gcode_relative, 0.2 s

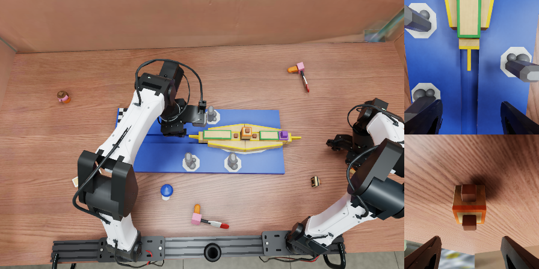R 232 -500 65, -31 -40 -86, 80 -60 -1, 57. L 351 85 143, -2 -23 -97, -100 6 0, 57. Camera 32 32 909, 36 -1 -93, -4 -100 0

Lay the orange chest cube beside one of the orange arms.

T1 G91 G1 X-0.3 Y-0.6 Z-13.8 A-0.2 B-0.5 C0.3 S57.8
T2 G91 G1 X0.0 Y0.0 Z0.0 A0.0 B0.0 C0.0 S57.2
